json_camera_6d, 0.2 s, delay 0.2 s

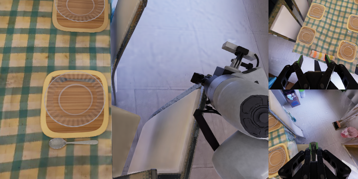R 224 -28 697, 6 -21 98, 94 35 2, 18. L -596 439 227, -31 -6 95, 91 -32 27, 87. Camera 859, 15 -40 -91
{"right": {"position": [0.224, -0.028, 0.697], "rotation": [0.342, -0.914, -0.219, 0.938, 0.347, 0.018], "gripper": 0.018}, "left": {"position": [-0.596, 0.439, 0.227], "rotation": [-0.285, -0.945, -0.157, 0.907, -0.319, 0.274], "gripper": 0.087}}

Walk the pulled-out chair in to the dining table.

{"right": {"position": [0.173, -0.004, 0.655], "rotation": [0.260, -0.932, -0.254, 0.965, 0.258, 0.042], "gripper": 0.000}, "left": {"position": [-0.596, 0.439, 0.227], "rotation": [-0.285, -0.945, -0.157, 0.907, -0.319, 0.274], "gripper": 0.087}}
